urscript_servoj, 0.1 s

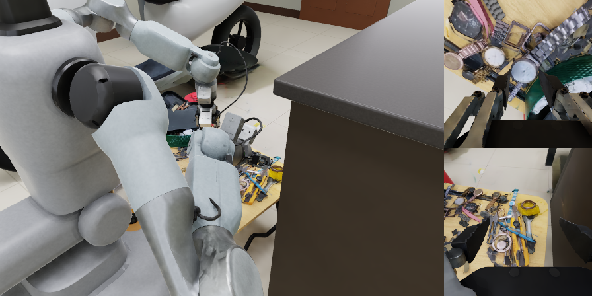R joints -80 38 17 137 62 -30 40, 423 -214 157, 81 12 -58, 13 -99 -2, 92. L joints -32 -71 88 -77 -1 6 63, 542 83 52, 12 8 -99, -59 81 -1, 40. Camera -276 -670 752, 63 53 -56, 64 -77 0
servoj([-1.4005, 0.6596, 0.3029, 2.3881, 1.0737, -0.5316, 0.7033]) # right
rq_move(0) # right
servoj([-0.5639, -1.2315, 1.5318, -1.3460, -0.0139, 0.1096, 1.1030]) # left
rq_move(145) # left

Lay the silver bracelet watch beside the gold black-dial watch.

servoj([-0.5771, -1.1750, 1.5435, -1.4904, -0.0020, 0.1907, 1.0913]) # left
rq_move(255) # left
